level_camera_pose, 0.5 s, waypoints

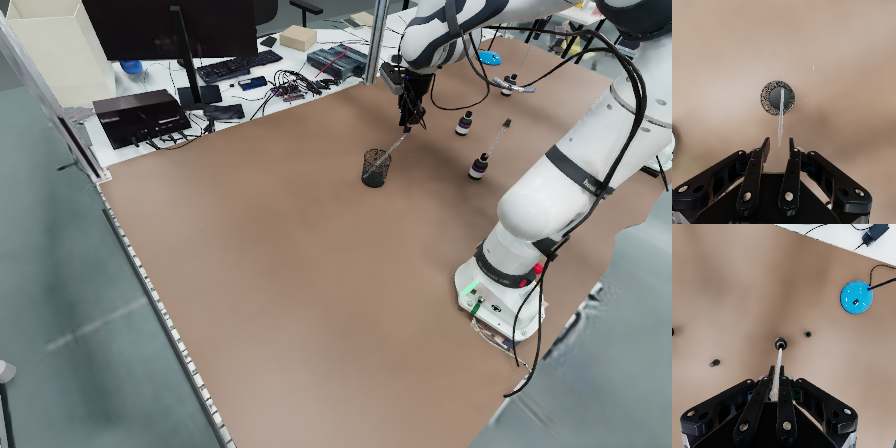R 883 483 1501, 0 100 6, 57 -5 82, 10. L 252 554 872, 1 100 0, -24 0 97, 33. Camera 755, 6 76 65, 100 -8 0
R721621625500600506557495582010 L563638468501600500476500597033

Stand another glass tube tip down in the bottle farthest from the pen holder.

R720624626500600506557495582000 L561641467501600500476500597033
